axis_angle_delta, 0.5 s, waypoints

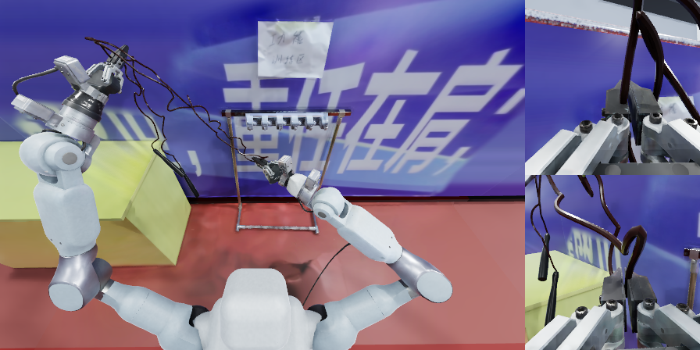R 469 10 1053, 61 79 8, 79 -61 1, 4. L 502 315 1394, 79 -40 46, -45 -89 -1, 4. Camera -51 -17 1550, 66 0 -75, -1 -100 0

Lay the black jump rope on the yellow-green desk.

right position: 1.0 -0.5 -1.3; rotation: -0.34 0.74 -0.59 2.2; gripper: 5.4
left position: -0.4 1.3 0.7; rotation: -0.61 -0.54 0.58 1.8; gripper: 0.0
